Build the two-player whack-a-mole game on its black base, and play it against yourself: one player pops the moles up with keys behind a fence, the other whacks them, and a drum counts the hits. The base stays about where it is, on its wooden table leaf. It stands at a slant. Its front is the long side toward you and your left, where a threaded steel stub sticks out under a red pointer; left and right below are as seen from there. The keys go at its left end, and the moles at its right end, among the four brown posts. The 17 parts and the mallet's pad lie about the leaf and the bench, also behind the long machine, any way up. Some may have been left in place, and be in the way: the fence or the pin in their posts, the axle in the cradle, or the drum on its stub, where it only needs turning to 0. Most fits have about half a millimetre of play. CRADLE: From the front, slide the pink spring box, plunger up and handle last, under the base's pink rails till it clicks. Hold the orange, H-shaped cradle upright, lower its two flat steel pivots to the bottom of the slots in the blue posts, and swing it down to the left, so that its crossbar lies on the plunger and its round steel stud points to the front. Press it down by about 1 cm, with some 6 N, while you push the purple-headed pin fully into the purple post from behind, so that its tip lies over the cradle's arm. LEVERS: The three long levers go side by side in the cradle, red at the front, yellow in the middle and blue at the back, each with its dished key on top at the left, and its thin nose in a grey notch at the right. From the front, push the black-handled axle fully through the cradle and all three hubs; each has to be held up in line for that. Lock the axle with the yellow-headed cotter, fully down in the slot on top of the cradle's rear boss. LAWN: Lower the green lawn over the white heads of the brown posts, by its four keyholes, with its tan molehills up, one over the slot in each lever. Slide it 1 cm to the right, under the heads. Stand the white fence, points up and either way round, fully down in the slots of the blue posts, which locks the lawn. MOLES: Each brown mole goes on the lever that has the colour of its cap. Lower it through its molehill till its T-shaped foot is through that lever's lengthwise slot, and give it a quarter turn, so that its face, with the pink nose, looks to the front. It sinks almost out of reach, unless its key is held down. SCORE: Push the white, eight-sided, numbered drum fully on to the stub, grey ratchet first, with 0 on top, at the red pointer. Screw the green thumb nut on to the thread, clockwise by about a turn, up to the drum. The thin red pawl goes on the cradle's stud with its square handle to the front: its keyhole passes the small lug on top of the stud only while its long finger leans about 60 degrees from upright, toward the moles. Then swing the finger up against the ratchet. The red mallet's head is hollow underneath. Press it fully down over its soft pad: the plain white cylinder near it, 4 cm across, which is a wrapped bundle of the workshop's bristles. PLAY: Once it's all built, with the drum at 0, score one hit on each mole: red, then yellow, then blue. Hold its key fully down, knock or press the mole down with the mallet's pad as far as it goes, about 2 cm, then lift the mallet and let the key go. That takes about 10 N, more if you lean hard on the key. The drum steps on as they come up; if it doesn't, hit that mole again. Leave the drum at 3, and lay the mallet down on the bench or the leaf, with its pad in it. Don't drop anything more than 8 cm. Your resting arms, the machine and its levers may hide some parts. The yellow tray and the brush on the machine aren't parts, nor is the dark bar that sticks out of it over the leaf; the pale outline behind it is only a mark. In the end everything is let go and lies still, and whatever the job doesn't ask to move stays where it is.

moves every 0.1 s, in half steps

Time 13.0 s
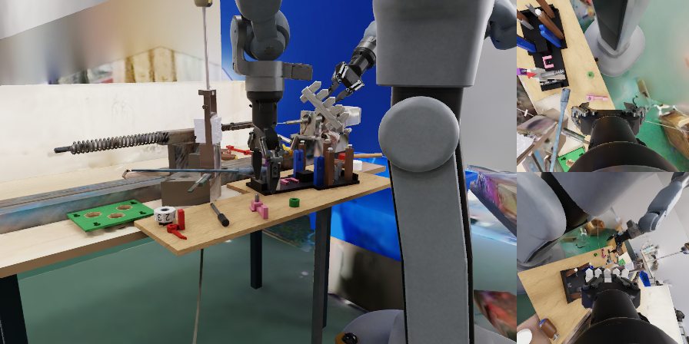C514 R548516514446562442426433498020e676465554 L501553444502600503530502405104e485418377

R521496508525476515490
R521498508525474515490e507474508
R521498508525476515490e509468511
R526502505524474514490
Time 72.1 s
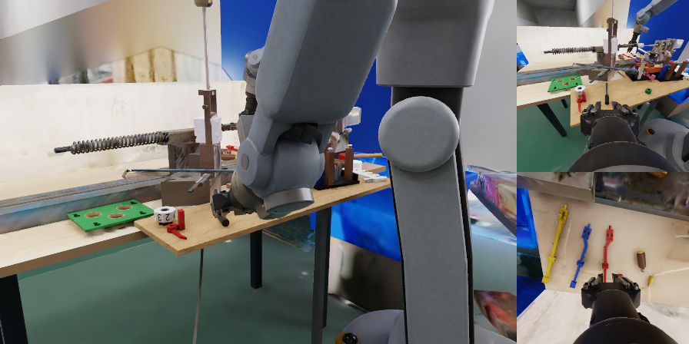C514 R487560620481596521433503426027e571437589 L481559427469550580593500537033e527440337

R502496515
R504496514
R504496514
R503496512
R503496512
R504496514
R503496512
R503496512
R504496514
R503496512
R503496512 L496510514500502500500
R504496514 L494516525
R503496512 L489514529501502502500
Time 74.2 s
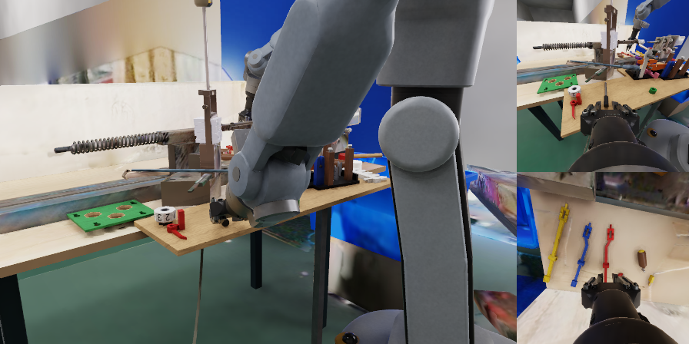C514 R487560621481596522433503426027e571437589 L479565435471551581594500534033e531451337

R503500505 L496500505500500500467e511512498
R503500505 L497500502500500500467e511506498
R503500505 L498500501500500500478
R503500505 L501500502500500500487
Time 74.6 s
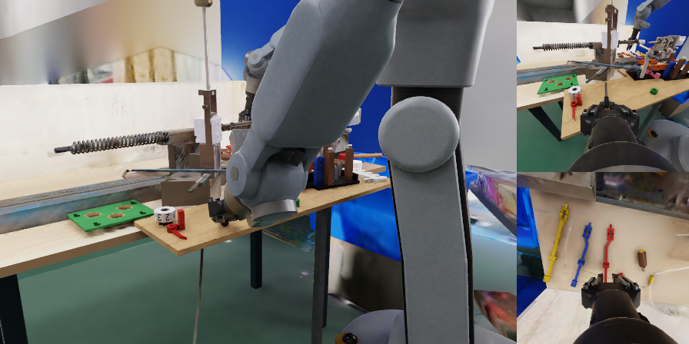C514 R487560621481596522432503426027e571437589 L478565436470551581594500534015e533452337

R502500503 L500500500500500500487
R502500503 L502500499500500500487
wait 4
L501478502
L501456502
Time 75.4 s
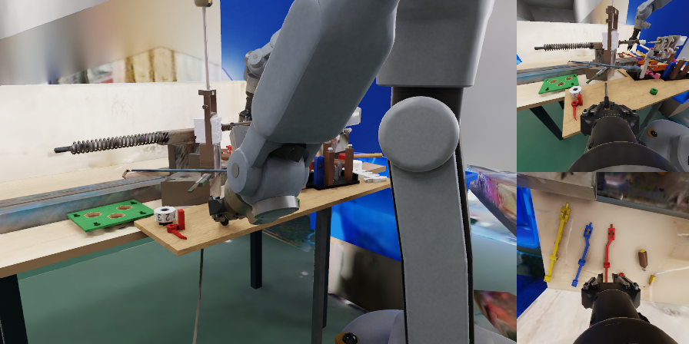C514 R487560621481595523432504426027e571437589 L478563435470551580594500535015e531448337

L514434508501502497490
L526424513502500492490
L547416521505500485490
L566414529508498482490
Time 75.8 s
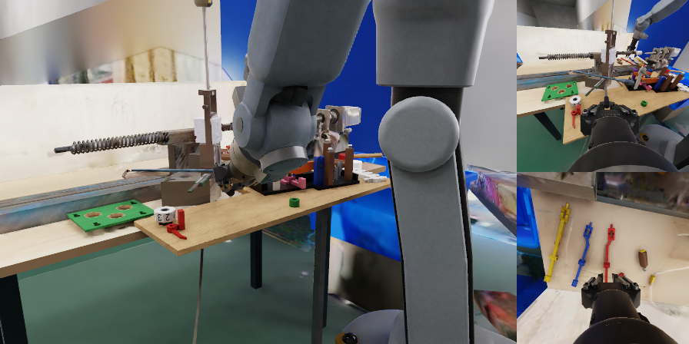C514 R487560621481595523432504426027e571437589 L481550436471552581593495536015e522431339

L585426534509498476490
L597436539514496473490
L588454536514496476490
L579470533512496477490
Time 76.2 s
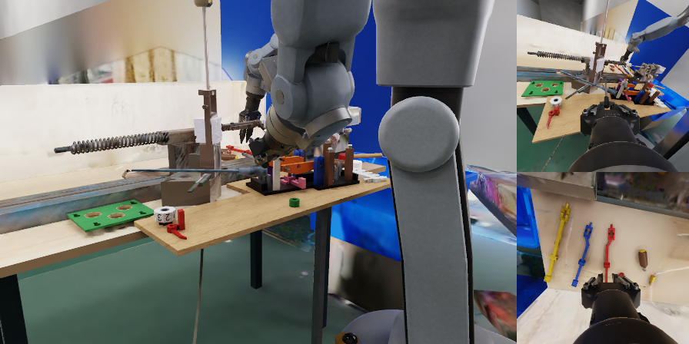C514 R487560621481595523432504426027e571437589 L499537442477549584589475539015e515417345

L568474530511496480490
L569480527510496481490
L571484526510496481490
L571486526510496481490
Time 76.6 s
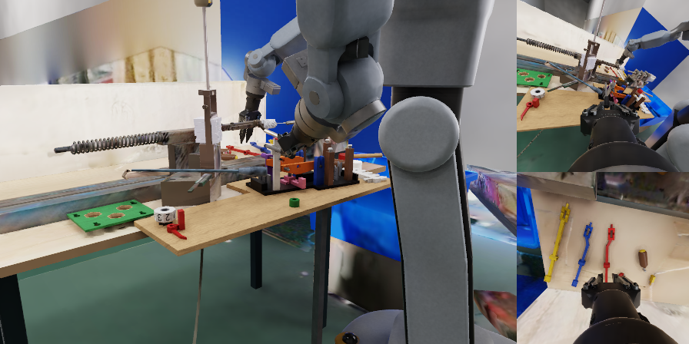C514 R487560621481595523432504426027e571437589 L512534447481547586583461539015e515419344

L572496528510496481490e521532481
L572502528510496478490e528542477
L567504528508496479490
L553518532510494481490
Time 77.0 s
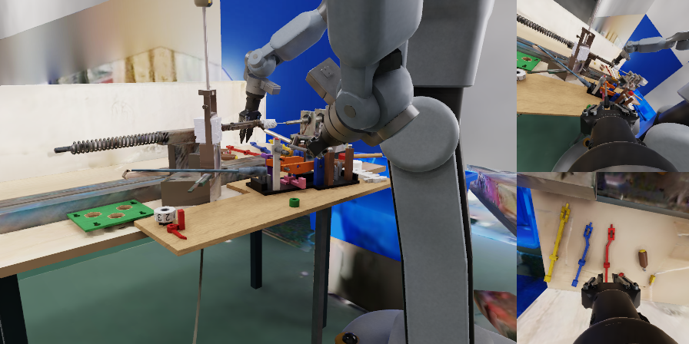C514 R487560621481595523432504426027e571437589 L526536452485544589575446539015e520427340

L548532539511492480490
L542540536508492482490
L525538532506494487490
L513534527507496489490
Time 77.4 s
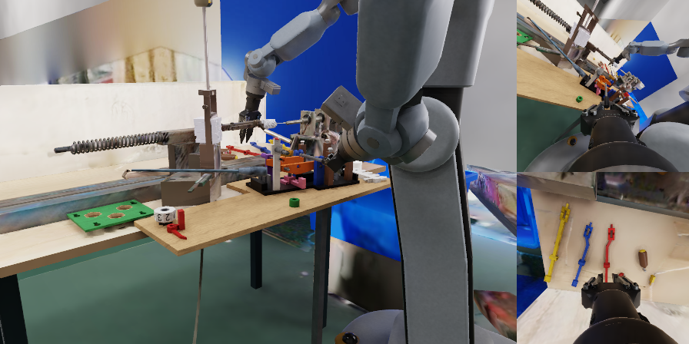C514 R487560621481595523432504426027e571437589 L534543459486540591565435539015e530442336

L505530520507498492490
L503524517504498495490
L501516513
L501514513503498498490
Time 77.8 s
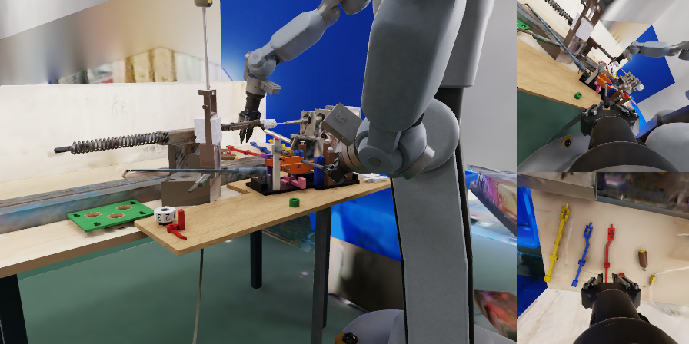C514 R487560621481595523432504426027e571437589 L535548462487538591563432538015e535450336

L499512510
L501512509501500497490
L501510509502500496490
L500510512e523522500
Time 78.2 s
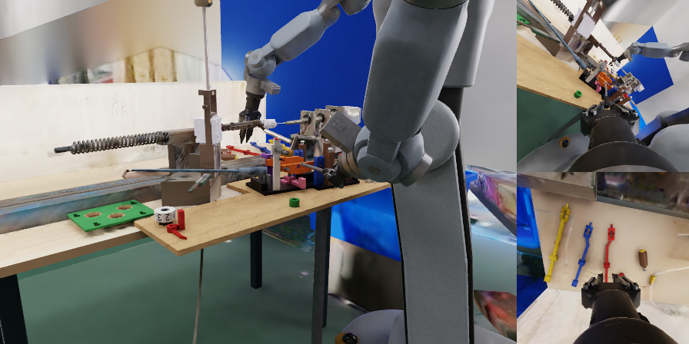C514 R487560621481595523432504426027e571437589 L536550464487537592561430537015e537454336

L501512509e523522500
L499506505
hold
hold
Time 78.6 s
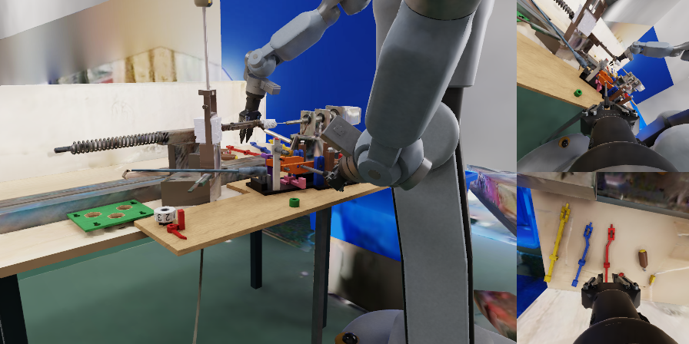C514 R487560621481595523432504426027e571437589 L536551465487537592561430537015e540457336

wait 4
L496502505502496499490
L493504508503494498490
L492504510
L492502510
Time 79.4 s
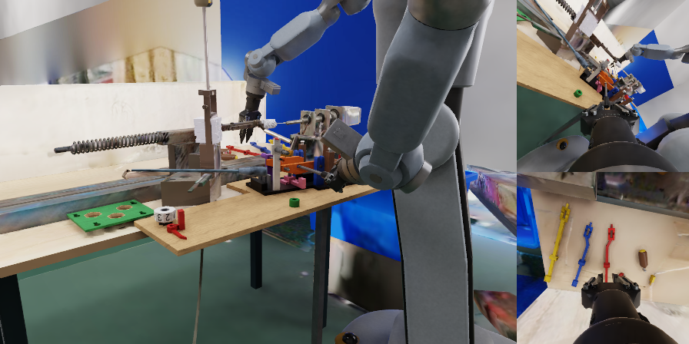C514 R487560621481595523432504426027e571437589 L535552466485536592559428537015e542459336

L492500510
L492498510
L495498507
L496498505
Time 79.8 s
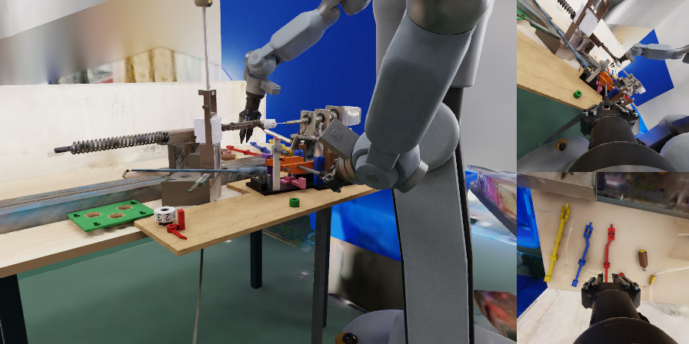C514 R487560621481595523432504426027e571437589 L534552468485536592559428537015e542460337

L495498503
L497498502
L497498502
L497498502
L497498502
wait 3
R495516503501500502500
R492528507
R494534501500502500500
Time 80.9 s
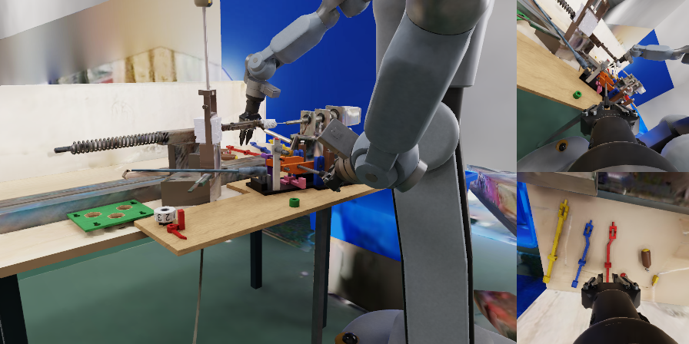C514 R487563623480595523432504427027e570439588 L534552468485536592559428537015e542460337

R493526500
R493520500499500503500
R493516500
R495514499
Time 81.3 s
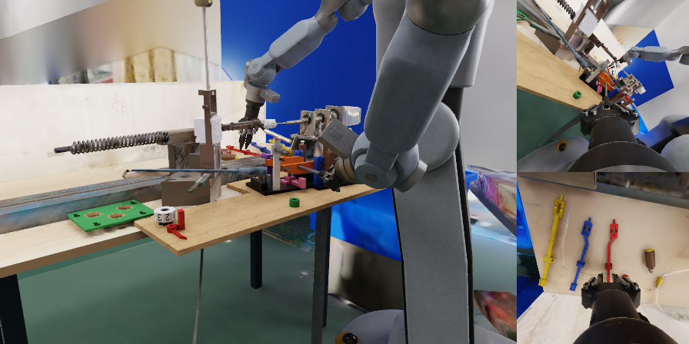C514 R486567624479595523431503427027e568442587 L534552468485536592559428537015e542460337

R494510497
R494512497e482502489
R494514497e480502489
R493510500
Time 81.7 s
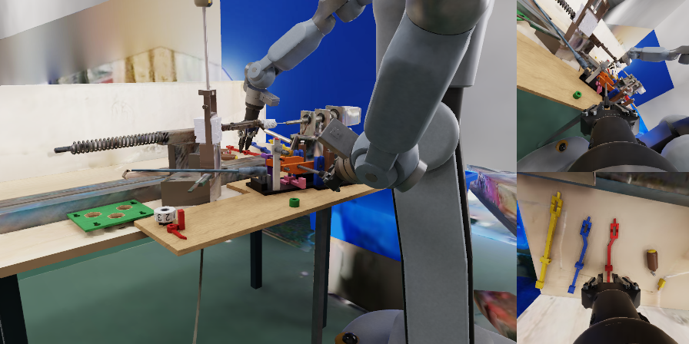C514 R486570624480595523432503427027e566443585 L534552468485536592559428537015e542460337

R493504500500500500473
R498504497500500500473
R499502494500500500482
R498502492498500501492
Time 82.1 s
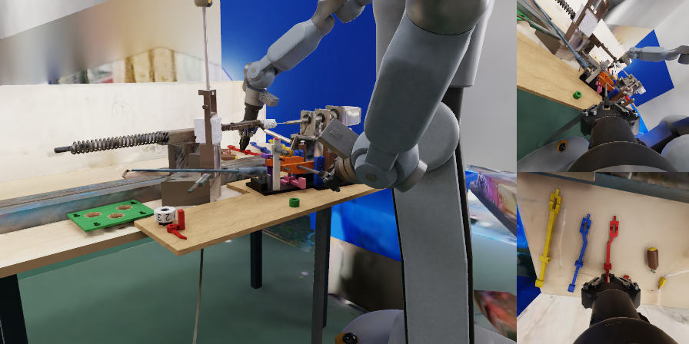C514 R485570624479595524431503427009e566443585 L534552468485536592559428537015e542460337

R498502492497500499492
R499502494497500499492
R497502495
R496502493
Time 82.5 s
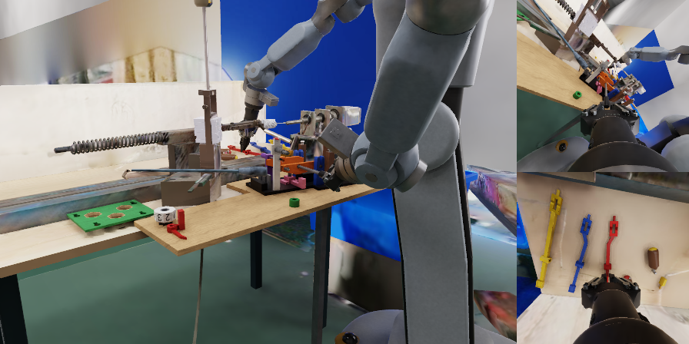C514 R486570625480595523431503428009e566442585 L534552468485536592559428537015e542460337

R495502491
R495502491
R497502490
R497502490
R498502492
R498502492
R497502490
R495502491
R498502492
R498502492
R498502492
R495480491
R495458491
R489432481500494500492
R483424463500488500492
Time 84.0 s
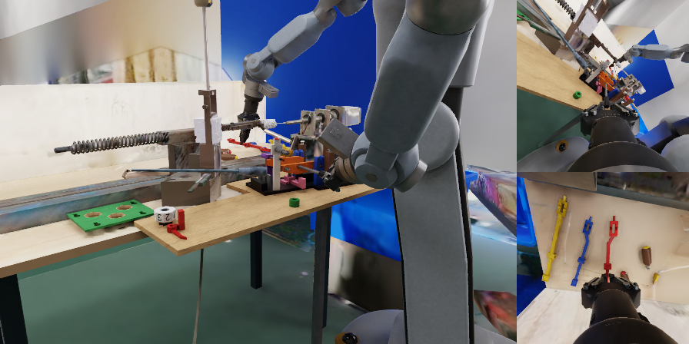C514 R485560623480595523433503426009e568436587 L534552468485536592559428537015e542460337

R477414441498480501492
R481410435497478499492
R483408431497478499492
R483410427497478499492
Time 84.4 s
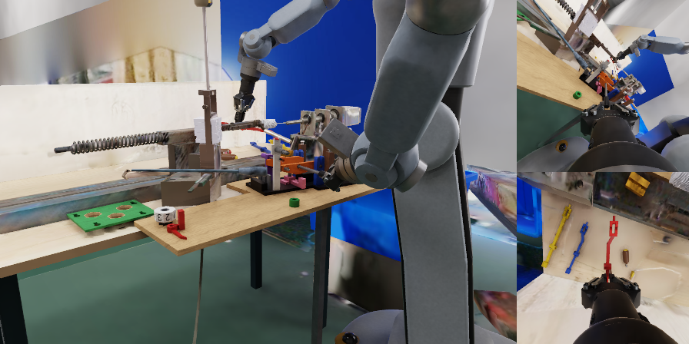C514 R481543612477596519444503417009e572424589 L534552468485536592559428537015e542460337

R489414421497478499492
R490416420497476499492
R497420411497476499492e512434493
R503424410498476501492e513430490
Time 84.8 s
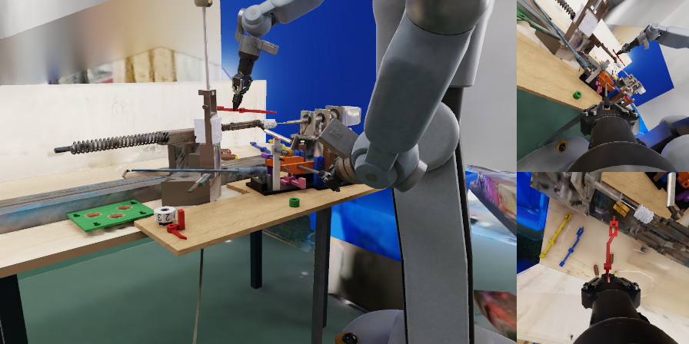C514 R480526598475596514457502410009e576413589 L534552468485536592559428537015e542460337

R513442416497478499492
R517460423497482499492
R521468430497484499492
R526472429498482501492e517458493
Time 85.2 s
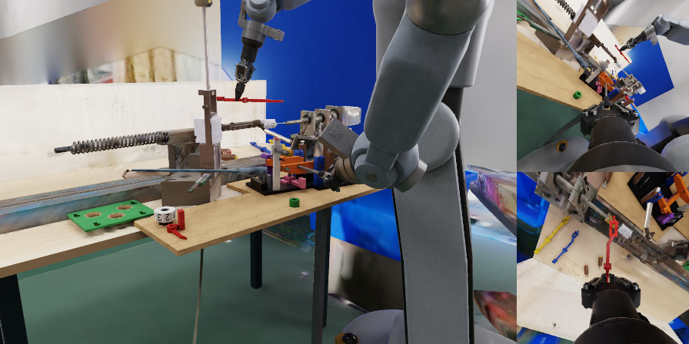C514 R483518584474596509469500405009e579405588 L534552468485536592559428537015e542460337

R530478429498482501492e516454491
R533482430498482501492
R518490452498488501492
R522496455498488501492
